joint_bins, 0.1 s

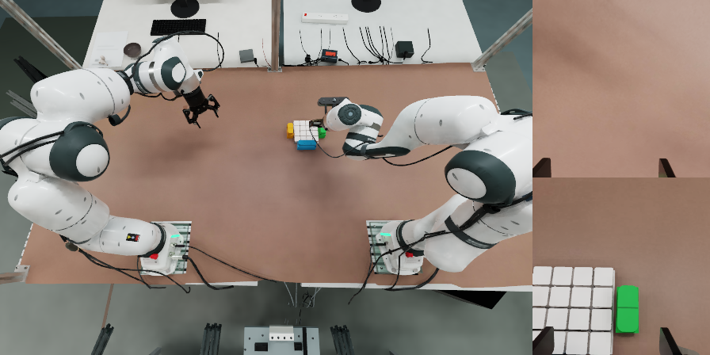R joints 52 14 -22 -134 -43 167 72, 516 -223 133, 45 0 -89, 0 -100 0, 89. L joints -7 15 -10 -112 -15 113 -44, 498 308 200, -29 -20 -94, 56 -83 0, 89. Camera -46 36 1054, 31 2 -95, -1 -100 -2

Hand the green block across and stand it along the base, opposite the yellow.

132 126 129 128 128 124 133 255 128 128 128 128 128 128 128 255
